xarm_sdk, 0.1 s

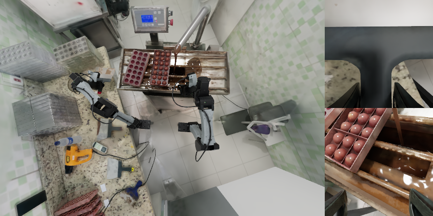R 288 -112 308, 53 54 -65, 44 -84 -32, 64. L 300 540 150, 33 -6 -94, -5 -100 5, 34. Camera 36 -21 1075, 11 5 -99, 7 -100 -4
right.set_servo_cartesian([288.4, -111.6, 308.1, -153.8, -43.2, 9.4])
right.set_gripper_position(550)
left.set_servo_cartesian([300.4, 539.8, 149.9, 177.0, -19.5, -1.8])
left.set_gripper_position(294)

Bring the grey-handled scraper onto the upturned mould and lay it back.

right.set_servo_cartesian([288.4, -111.6, 308.0, -153.8, -43.2, 9.4])
right.set_gripper_position(552)
left.set_servo_cartesian([318.9, 557.0, 92.9, 180.2, -24.6, -6.0])
left.set_gripper_position(244)
